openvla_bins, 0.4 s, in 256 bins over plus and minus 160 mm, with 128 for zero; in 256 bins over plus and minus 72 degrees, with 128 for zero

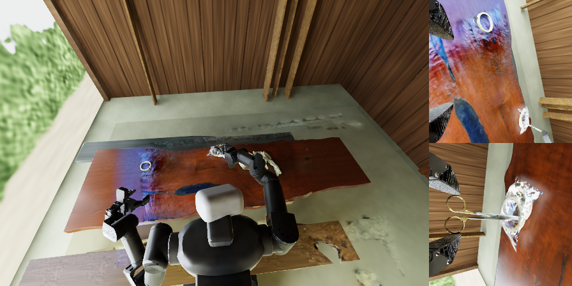R 43 22 1439, -30 -18 94, -93 30 -24, 63. L -450 309 1118, 24 -24 94, 95 25 -18, 92. Camera 1306, -2 -63 -78

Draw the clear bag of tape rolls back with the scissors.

133 140 119 128 117 115 63 128 128 128 128 128 128 255
